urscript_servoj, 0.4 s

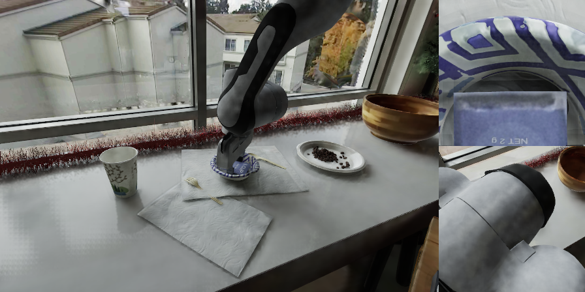R joints -4 35 0 -122 0 156 21, 554 -38 35, -2 1 -100, 34 -94 -2, 64. Camera 169 423 405, 62 -63 -46, -70 -71 2
servoj([-0.0725, 0.6185, 0.0016, -2.1321, 0.0050, 2.7284, 0.3658])
rq_move(45)

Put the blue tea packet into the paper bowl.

servoj([-0.0689, 0.6309, -0.0010, -2.1318, 0.0039, 2.7668, 0.3709])
rq_move(58)
